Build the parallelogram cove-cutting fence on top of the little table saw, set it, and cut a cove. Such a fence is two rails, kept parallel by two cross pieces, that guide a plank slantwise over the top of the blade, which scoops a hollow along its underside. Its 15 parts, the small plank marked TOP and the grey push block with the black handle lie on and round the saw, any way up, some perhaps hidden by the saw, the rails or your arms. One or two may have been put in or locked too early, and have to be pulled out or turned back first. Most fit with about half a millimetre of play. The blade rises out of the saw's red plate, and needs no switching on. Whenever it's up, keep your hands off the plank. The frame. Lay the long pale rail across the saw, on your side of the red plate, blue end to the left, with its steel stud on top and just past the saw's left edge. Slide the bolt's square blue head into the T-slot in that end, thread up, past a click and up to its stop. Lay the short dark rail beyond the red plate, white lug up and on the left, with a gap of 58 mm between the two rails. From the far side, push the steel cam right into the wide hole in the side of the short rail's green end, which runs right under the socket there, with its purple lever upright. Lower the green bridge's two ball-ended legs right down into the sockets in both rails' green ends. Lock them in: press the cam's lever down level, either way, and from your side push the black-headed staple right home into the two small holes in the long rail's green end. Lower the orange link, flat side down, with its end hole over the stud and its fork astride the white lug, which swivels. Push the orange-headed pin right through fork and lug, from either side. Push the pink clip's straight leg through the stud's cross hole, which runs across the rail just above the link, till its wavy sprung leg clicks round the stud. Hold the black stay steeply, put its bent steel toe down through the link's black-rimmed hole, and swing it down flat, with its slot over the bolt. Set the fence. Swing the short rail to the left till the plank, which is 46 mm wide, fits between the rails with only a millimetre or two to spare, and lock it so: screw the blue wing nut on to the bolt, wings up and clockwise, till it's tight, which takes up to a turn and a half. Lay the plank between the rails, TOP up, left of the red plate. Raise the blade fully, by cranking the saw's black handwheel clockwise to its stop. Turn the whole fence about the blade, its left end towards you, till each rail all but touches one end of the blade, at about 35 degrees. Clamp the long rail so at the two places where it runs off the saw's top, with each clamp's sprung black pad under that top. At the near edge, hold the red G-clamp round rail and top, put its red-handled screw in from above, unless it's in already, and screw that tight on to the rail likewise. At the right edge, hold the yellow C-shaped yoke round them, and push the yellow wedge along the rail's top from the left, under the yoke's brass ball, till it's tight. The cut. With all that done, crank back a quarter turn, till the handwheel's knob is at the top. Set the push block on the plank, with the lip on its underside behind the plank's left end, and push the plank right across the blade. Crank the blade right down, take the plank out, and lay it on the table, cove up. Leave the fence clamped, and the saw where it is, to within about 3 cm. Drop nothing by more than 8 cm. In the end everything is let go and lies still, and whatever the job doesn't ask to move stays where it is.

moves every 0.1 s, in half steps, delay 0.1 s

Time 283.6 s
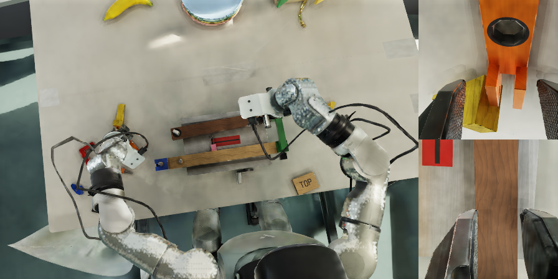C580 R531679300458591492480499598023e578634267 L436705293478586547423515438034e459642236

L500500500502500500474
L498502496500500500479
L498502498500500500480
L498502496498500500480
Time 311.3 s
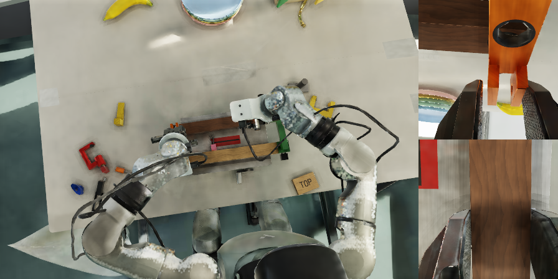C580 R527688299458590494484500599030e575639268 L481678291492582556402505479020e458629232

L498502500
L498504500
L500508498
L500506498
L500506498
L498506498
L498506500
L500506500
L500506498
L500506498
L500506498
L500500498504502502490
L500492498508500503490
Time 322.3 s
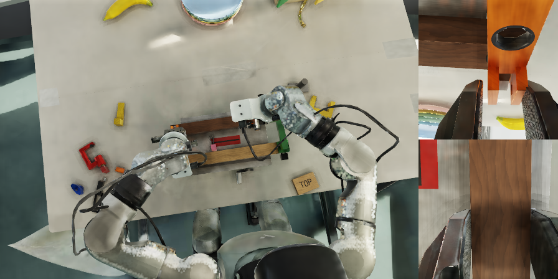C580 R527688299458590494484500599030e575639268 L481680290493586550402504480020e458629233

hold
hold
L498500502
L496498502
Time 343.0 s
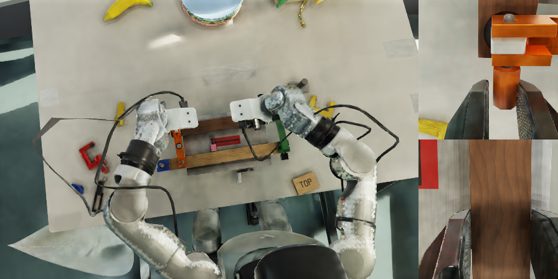C580 R527688299458590494484500599030e575639268 L475684289499600501520501402013e468625246

L512500501
L508500501
L508500501
L508500501
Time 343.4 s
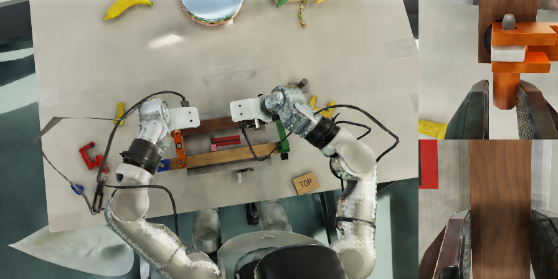C580 R527688299458590494484500599030e575639268 L475684289498600501521501402013e469625246

L508498501
L508500501
L508500501
L506498501
L506498501
L502500500498502500514
L500500500500500500512
L500500500500500500508
L494500499
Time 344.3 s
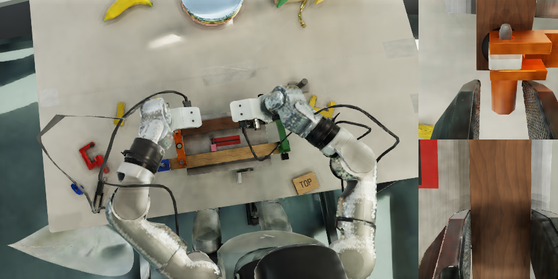C580 R527688299458590493484500599030e575639268 L477684289499600500520500402023e469625247

L494500499
L494500499
L494500499
L494500499
L494500499
L494500501
L494500501
L494500501
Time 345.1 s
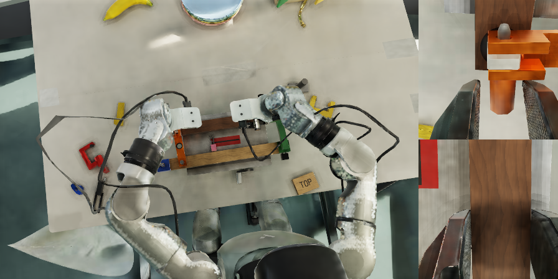C580 R527688299458590493484500599030e575639268 L477684289499600500520500402023e469625247

hold
hold
L498472498
L496444498
L498436480502514504500
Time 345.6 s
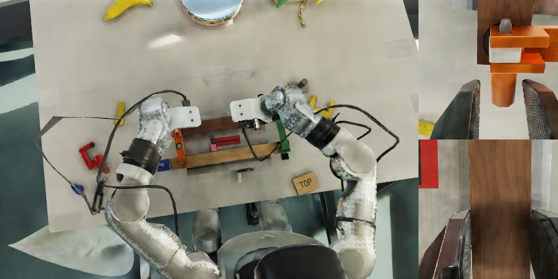C580 R527688299458590493484500599030e575639268 L476681289500600501520501402023e468624246

L500446462499528506500
L506468448499540508500
L512484447499546508500
L513494451499548508500
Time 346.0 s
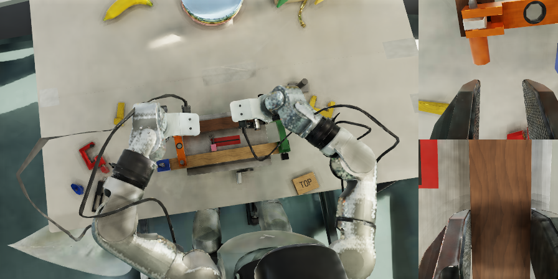C580 R527688299458590493484500599030e575639268 L476671284498600503506503400023e465618240

L517496456499548508500
L522498464499548508500
L524498468501546506500
L525500477501546506500
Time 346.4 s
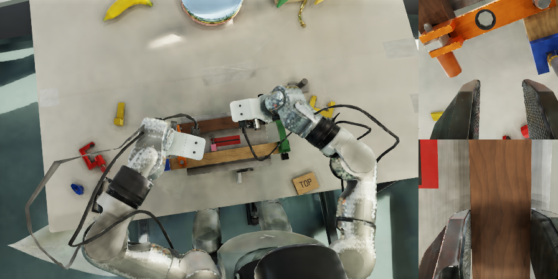C580 R527688299458590493484500599030e575639268 L479669276495600504479503402023e462617234

L526502481501546506500
L530502487501548506500e506486501
L531500489501546506500e508486501
L530504487499544506500
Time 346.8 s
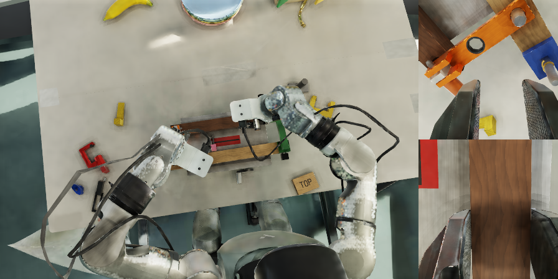C580 R527688299458590493484500599030e575639268 L483668274494599508454504412023e462616232

L530510483497544506500
L532508487501546506500
L533506491501548506500
L536508498501548506500
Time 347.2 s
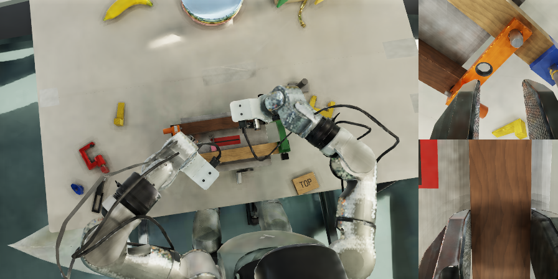C580 R527688299458590493484500599030e575639268 L488669272493599509432502426023e463614233

L538510500502546504500
L542518505502544504500
L543522509502544504500
L542528517502542504500
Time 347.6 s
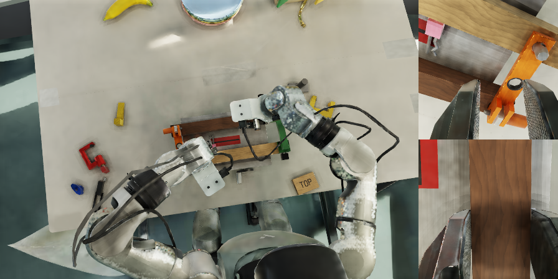C580 R527688299458590493484500599030e575639268 L495671272493599513415501448023e466614237

L538526520502536502500
L532524520502530502500
L519514512502516502500
L515512510502512502500
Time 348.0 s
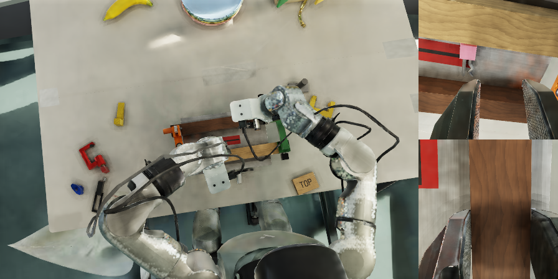C580 R527688299458590493484500599030e575639268 L501675276494599515406499467023e470615243

L515512508500512500500
L517514510500514500500
L515512508500512500500
L515512508500512500500
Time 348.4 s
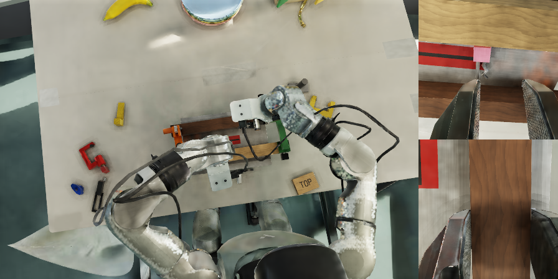C580 R527688299458590493484500599030e575639268 L504677277494599516403499474023e472616246

L513510507500512500500
L513510507500512500500
L512508505500508500500
L508506501
